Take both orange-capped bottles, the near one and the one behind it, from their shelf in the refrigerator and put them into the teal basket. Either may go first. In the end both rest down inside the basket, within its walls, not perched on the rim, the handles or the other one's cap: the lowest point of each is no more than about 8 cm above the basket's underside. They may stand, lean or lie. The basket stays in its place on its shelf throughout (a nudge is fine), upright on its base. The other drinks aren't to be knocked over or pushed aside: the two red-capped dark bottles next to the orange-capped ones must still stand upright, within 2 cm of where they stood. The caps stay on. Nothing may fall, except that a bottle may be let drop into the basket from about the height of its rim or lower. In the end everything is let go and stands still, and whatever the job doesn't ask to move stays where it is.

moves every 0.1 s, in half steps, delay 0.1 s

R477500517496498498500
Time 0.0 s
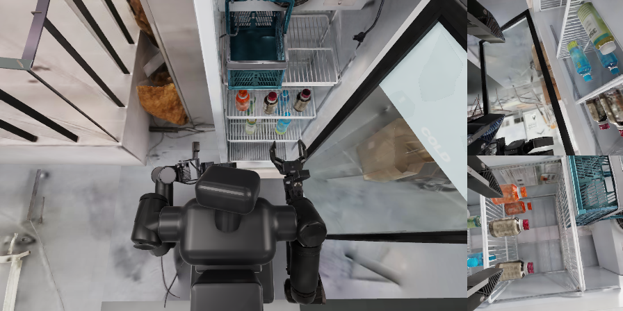C572 R551738349493491599599513508106e552733202 L499779329593531519536410474106e423755245

R455500532492496496500
R440490541492494494491e552528538
R440490543492492494491e568530547
R434490543492490494488
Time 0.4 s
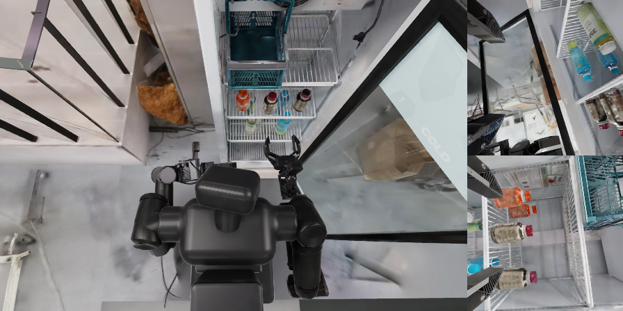C572 R543738355491497600599510509103e556737207 L499779329593531519536410474106e423755245

R436492543492492494492
R436488543494492494491e541538570
R438490543494492494494e550536582
R436490543494492492491
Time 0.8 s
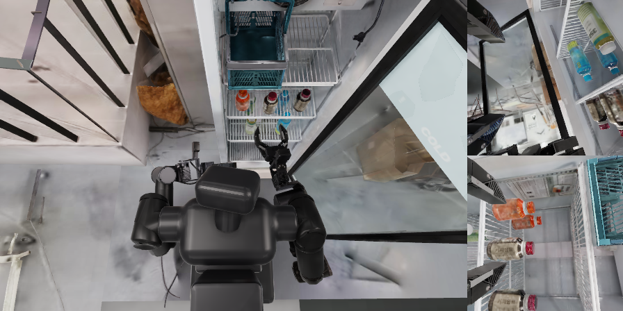C572 R531738364486505599599507514091e563744219 L499779329593531519536410474106e423755245

R436490543492492494493
R440490545492492494491e508532594
R442488547494494494494e511526600
R463492530498494496500
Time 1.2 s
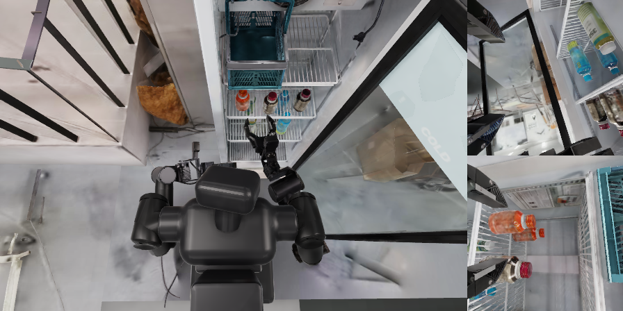C572 R519737373482512598598503518082e565751235 L499779329593531519536410474106e423755245

R469494527498496498495
R473502531496498496500
R470496533496496498500e503506564
R481498521e518500545
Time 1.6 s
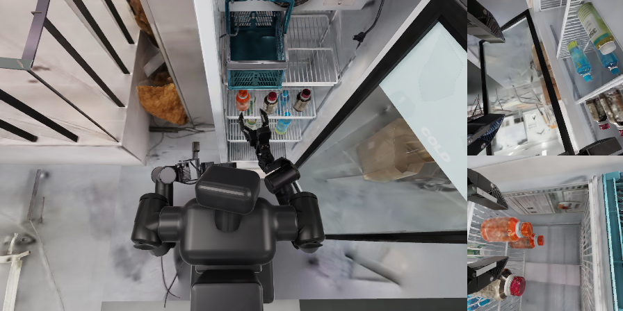C572 R513736379479515597598502521077e564753247 L499779329593531519536410474106e423755245

R491498520
R489502521
R491502520
R491502516e511496529
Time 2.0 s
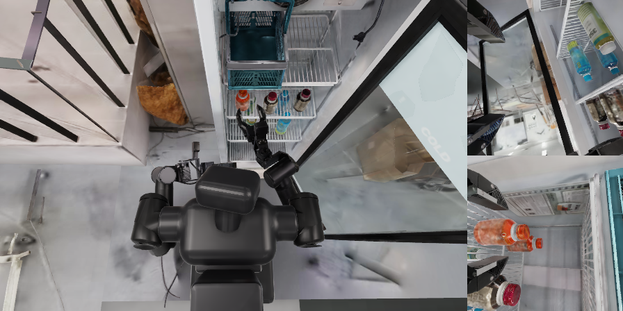C572 R511736383479516596598501521076e565753254 L499779329593531519536410474106e423755245

R493502514498498498500e517494529
R493500514
R493500514
R495502512
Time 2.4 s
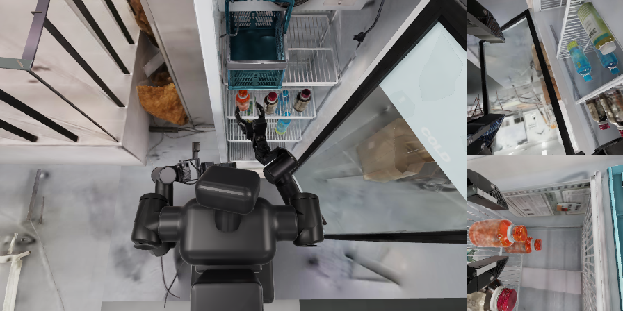C572 R510736386478516596598501522076e567753259 L499779329593531519536410474106e423755245

R496502506e511496514
Re512496509
hold
hold
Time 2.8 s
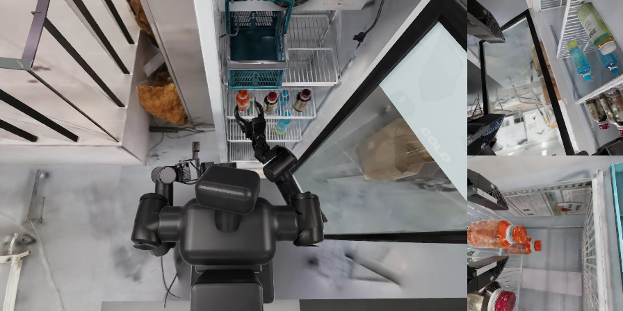C572 R509736387478517596598501522076e567753261 L499779329593531519536410474106e423755245

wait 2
R495500524500500500491
R488500547500500500491
R487498555500500500490
R488500547500500500494
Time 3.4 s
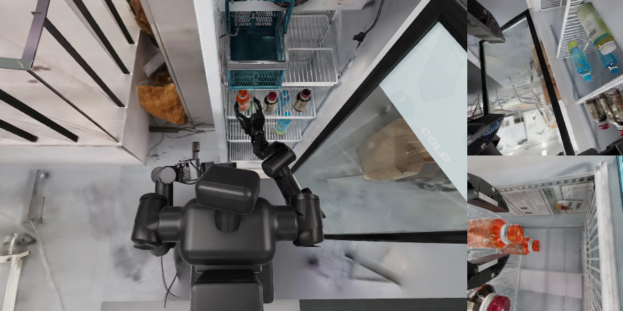C572 R508736393478517596598501522069e566753266 L499779329593531519536410474106e423755245

R492500538e506490542
R493502522e515490531
R497500520
R493502518
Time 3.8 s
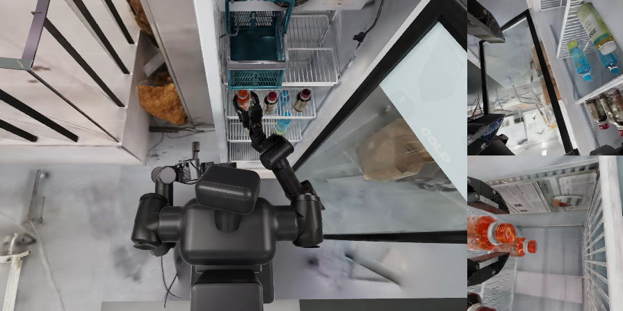C572 R506736400479517596598501522065e566751273 L499779329593531519536410474106e423755245

R495500518
R493498514
R495498514e511490522
R493498514e515488523
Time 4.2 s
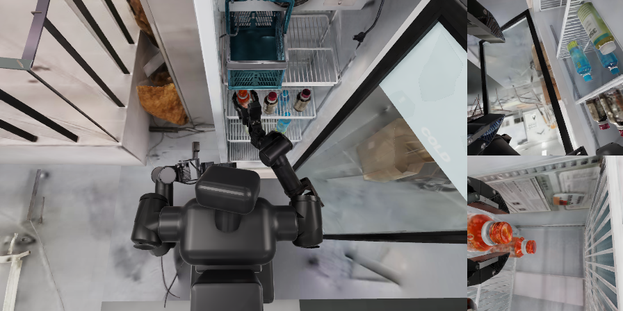C572 R505736403478517596598501522065e565751276 L499779329593531519536410474106e423755245

R497500516
R496502508
R498502502500500500460
R498500500500500500460
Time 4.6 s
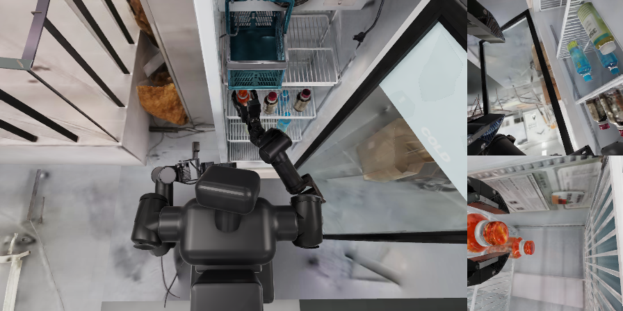C572 R505736405479517596598501522061e567749279 L499779329593531519536410474106e423755245

R498500500500500500460
R498500500500500500464
R498500500500500500464
R498500500500500500464
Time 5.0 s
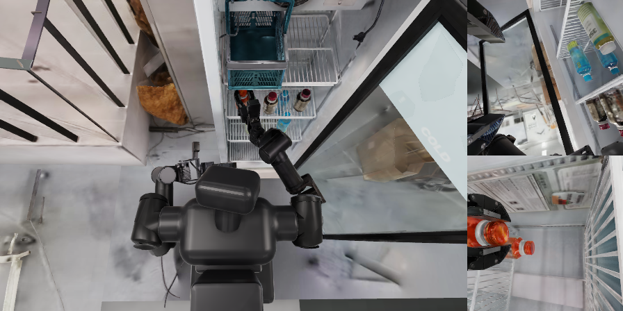C572 R505736405479517596598500522038e567749279 L499779329593531519536410474106e423755245

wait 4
R505482480500496500490
R512466459500494502490
R524454447502492502490
R527454445504492502490
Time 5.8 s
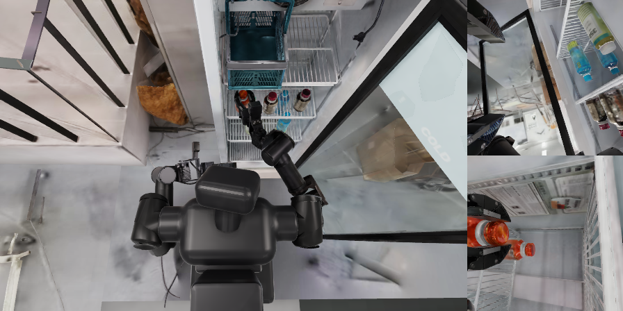C572 R505734400475518595597501525038e570749277 L499779329593531519536410474106e423755245

R527456445504492500490
R525458443504492500490
R525456443504492500490
R525458443502492500490
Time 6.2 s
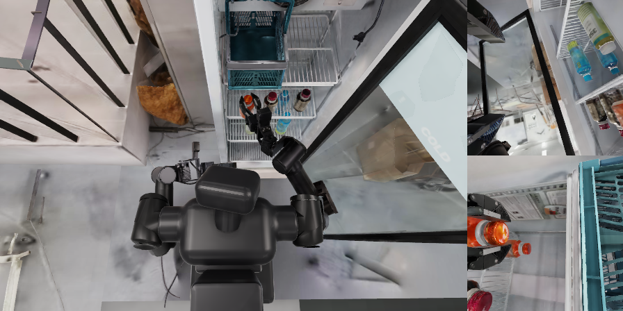C572 R510726389469517594595501531038e578748270 L499779329593531519536410474106e423755245

R525456443502490500490
R527456443502492500490
R527450443502492500490
R525444441502490500490
